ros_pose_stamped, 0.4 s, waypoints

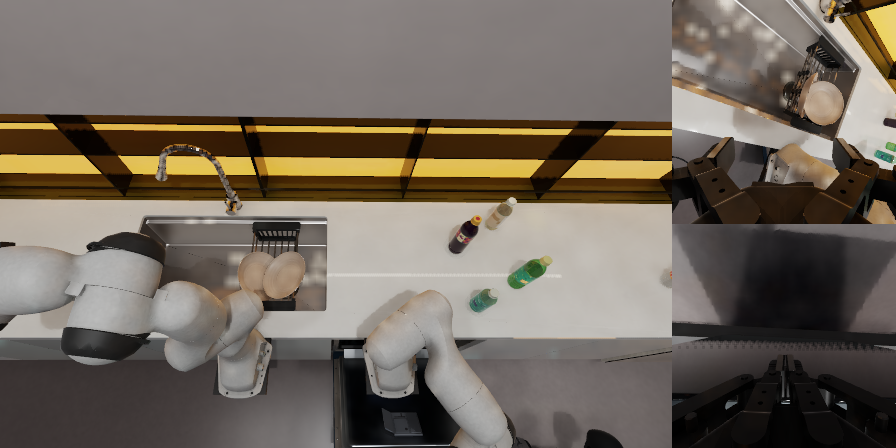R -396 -422 -356, 60 6 -80, -9 100 1, 2. L 119 637 346, 27 -56 -78, 35 -70 62, 85. Camera -176 -41 1195, 49 -2 -87, 0 -100 2
right_pose: {position: {x: -0.3960, y: -0.4223, z: -0.3559}, orientation: {x: -0.042, y: 0.948, z: 0.020, w: 0.316}}
right_gripper: {position: 0.0022}
left_pose: {position: {x: 0.1188, y: 0.6373, z: 0.3457}, orientation: {x: 0.920, y: 0.213, z: 0.072, w: 0.320}}
left_gripper: {position: 0.0850}

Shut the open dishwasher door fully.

right_pose: {position: {x: -0.3640, y: -0.4284, z: -0.3218}, orientation: {x: -0.039, y: 0.911, z: 0.021, w: 0.409}}
right_gripper: {position: 0.0020}
left_pose: {position: {x: 0.1188, y: 0.6372, z: 0.3455}, orientation: {x: 0.921, y: 0.212, z: 0.072, w: 0.319}}
